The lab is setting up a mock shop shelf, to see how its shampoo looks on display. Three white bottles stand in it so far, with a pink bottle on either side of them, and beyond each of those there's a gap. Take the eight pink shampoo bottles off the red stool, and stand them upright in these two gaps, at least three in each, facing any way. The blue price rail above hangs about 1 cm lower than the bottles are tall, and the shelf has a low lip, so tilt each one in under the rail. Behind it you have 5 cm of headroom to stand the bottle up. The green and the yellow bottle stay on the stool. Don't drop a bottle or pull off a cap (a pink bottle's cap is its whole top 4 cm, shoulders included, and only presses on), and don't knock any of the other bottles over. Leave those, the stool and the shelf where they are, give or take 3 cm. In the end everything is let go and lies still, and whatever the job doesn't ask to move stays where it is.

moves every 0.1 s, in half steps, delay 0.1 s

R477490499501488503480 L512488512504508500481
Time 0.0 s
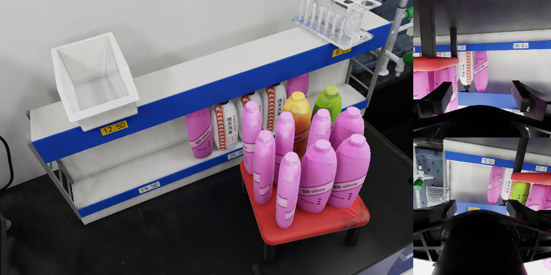C546 R619681380457513589411511455086 L496688325481524595402499481086

R452478495502474505480 L523474523506514501481
R434468491503464508491 L535462535511522500490
R427460488504460510500 L544450540515526500500
R425454481503460512500 L550442541518528499500
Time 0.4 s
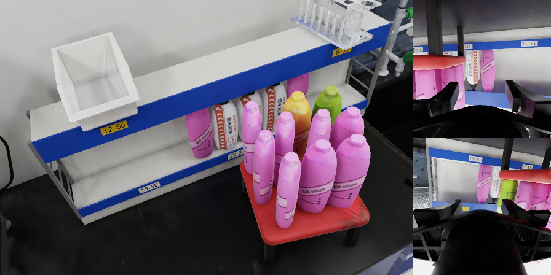C546 R612680379444513582418510443067 L499687328489523597401498489068

R427452478503460514500 L553438540519528497500
R429456472503462514500 L554434536520526498500
R430458470501462513500 L555426534521526496500
R432460465501462513500 L556422532524526495500
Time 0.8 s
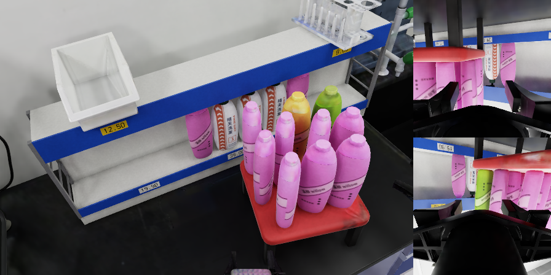C546 R600675374427510567433507426067 L507684333504520598400498505068

R436462462501464513500 L557420531524524495500
R456468475499476513500 L540428524520516493500
R465472476500478511500 L535432519520514493500
R467474475501480509500 L534436517518514493500
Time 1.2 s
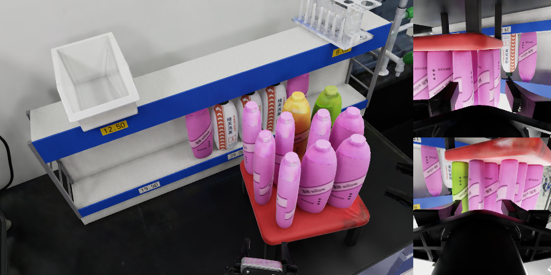C546 R591672368416507554446503416067 L515679337516514598401498517068

R468474473501478509500 L537438516518514493500
R471474477501482509500 L531438513517512492500
R476476481501484509500 L527440514516510494500
R481480483501486507500 L523444512516508494500
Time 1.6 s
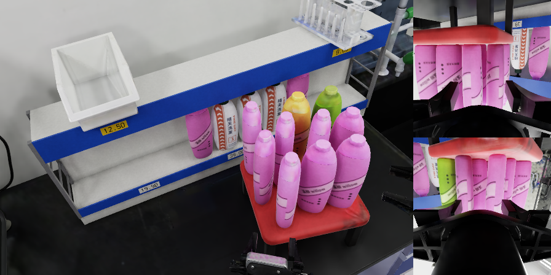C546 R586671365411506546454502411067 L519677338522511597403499523068

R483480484501488507500 L521446511516508494500
R485480485499488506500 L520446509516508494500
R486480487499490508500 L520446509516508494500
R485480489499492508500 L520446509515508496500
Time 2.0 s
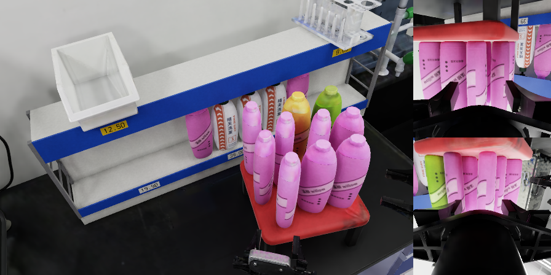C546 R584670361408505540460502408067 L521676339525510596403500525068

R490482493499494506500 L516448509513506495500
R494484498499498506500 L512450507513504495500
R496486498498500506500 L510452507513504495500
R497486501 L508452506513502495500
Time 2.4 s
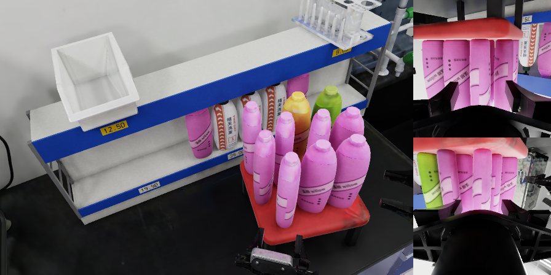C546 R583669360407504537463502407067 L522675339527509596404500527068

R498488504 L508452508513502495500
R498488504 L507462505510502496500
R499492502 L503476503506500496500
R498494499 L501490503
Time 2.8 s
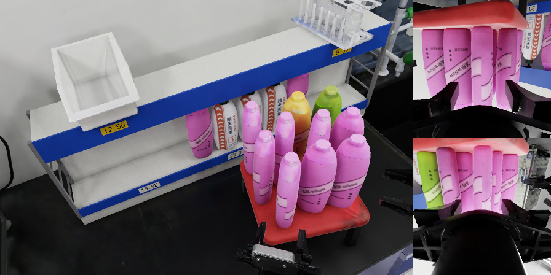C546 R582668360407502537463500407067 L523670340529504596404500529068

hold
hold
hold
hold
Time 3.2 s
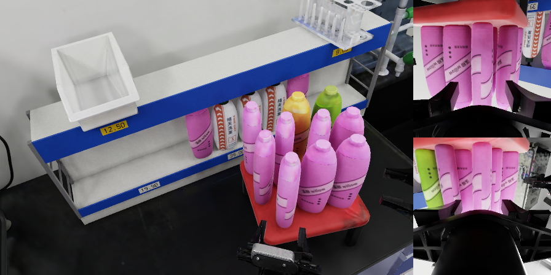C546 R582667360407502537463500407067 L523669340528503596404501528068

hold
hold
hold
hold
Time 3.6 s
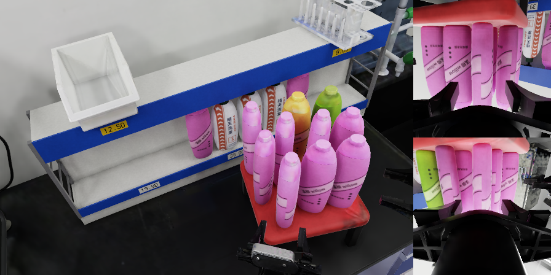C546 R582667360407502537462500407067 L523669340528503596404501528068

hold
R487492505503502508500 L503490512507500499500
R474482511505502513500 L507482525512498497500
R460478518507504518500 L512478542515496496500
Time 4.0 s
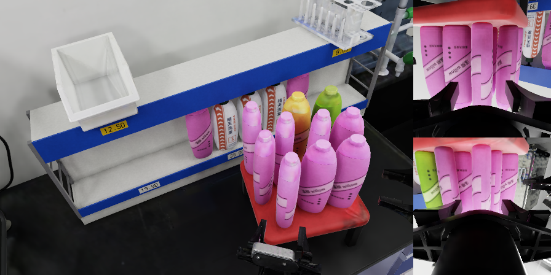C546 R581668361407502537463500407067 L524669341528502596404500528068

R453478523507506518500 L515478552515496496500
R444492528504506510500 L513496562508496497500
R438504528502504505500 L516514565501496498500
R441518525503502499500 L518526560496498500500
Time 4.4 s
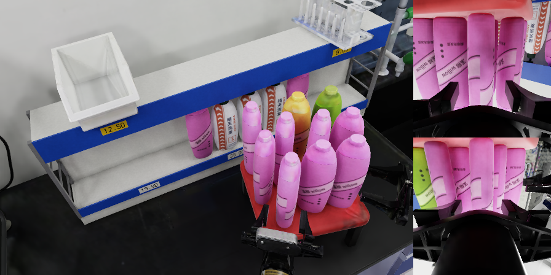C546 R572669365408499540460498408067 L526669350526498597403500526068

R448522521501502498500 L514530554495498502500
R459514515501500498500 L511522541496500500500
R467506512 L506514531497500501500
R483492504502498505467 L502502516500500500466
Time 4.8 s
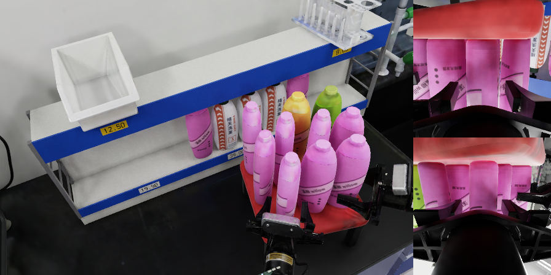C546 R563676369409506541459500409067 L529676360525505597403500525068

R494482498503498508467 L500492504503500499466
R502474496502498510480 L496486498503500497480
R503474497502498510491 L495484496505500498491
R503476497502498510491 L497486497505500498491
